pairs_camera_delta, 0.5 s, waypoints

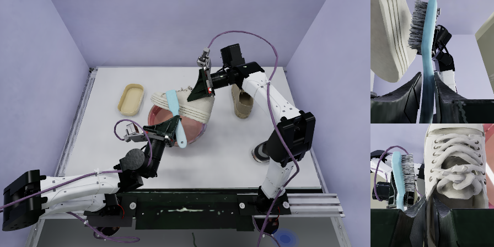R 19 -95 715, -95 23 19, 23 15 96, 7. L -31 -14 645, 27 -90 35, -15 -40 -91, 16. Camera 849, 0 -50 -86

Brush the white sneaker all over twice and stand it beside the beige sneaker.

R: position x=+0 y=+2 z=+3 rotation rx=-0.4 ry=+0.6 rz=-0.3 grip=-7 | L: position x=+1 y=-2 z=-4 rotation rx=+0.4 ry=+0.6 rz=-0.2 grip=-16
